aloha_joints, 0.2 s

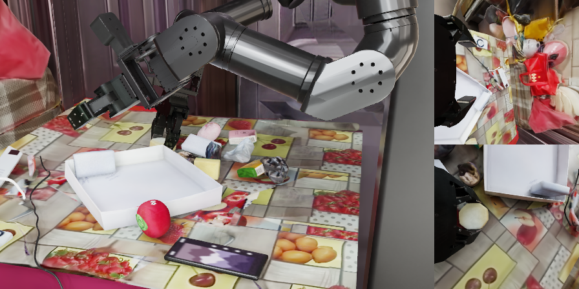R joints -35 -29 66 -74 -40 52 7, 451 -147 17, 22 23 -95, 71 -70 0, 61. L joints 16 10 0 -124 5 53 -6, 462 227 197, 81 -13 -58, -16 -99 -1, 107. Camera -21 1116 510, 23 -91 -35, -97 -25 1
[0.275, 0.168, 0.000, -2.160, 0.094, 0.932, -0.102, 1.00, -0.614, -0.509, 1.151, -1.288, -0.707, 0.908, 0.123, 0.57]

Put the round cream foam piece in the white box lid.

[0.275, 0.168, 0.000, -2.160, 0.094, 0.932, -0.102, 1.00, -0.615, -0.502, 1.154, -1.276, -0.701, 0.905, 0.120, 0.20]
